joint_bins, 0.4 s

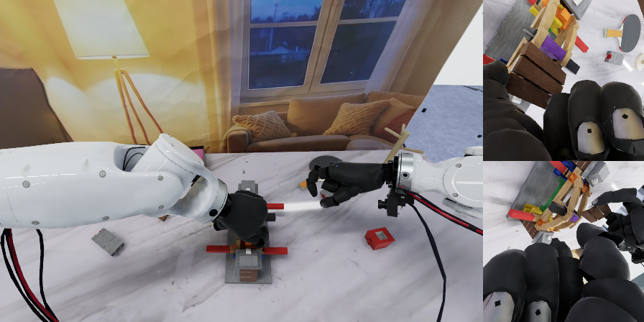R joints 0 -22 -27 -93 26 -30 12, 442 -175 235, -37 66 -65, -93 -26 26, 20, tips -53 -115 189, -42 -143 198, -50 -116 104, -25 -109 113, -14 -106 107. L joints 3 -53 16 -104 81 -35 6, 416 -11 189, 40 4 -92, -12 -99 -10, 65, tips -41 97 214, -24 172 218, -23 116 122, -2 109 119, 11 106 112. Camera 164 -9 619, 72 1 -69, 0 -100 -2

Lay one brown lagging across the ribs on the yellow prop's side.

128 128 128 128 128 128 128 61 128 128 128 128 128 128 128 128 128 128 128 128 128 128 128 126 111 131 187 126 125 177 62 128 128 128 128 128 128 128 128 128 128 128 128 128 128 128
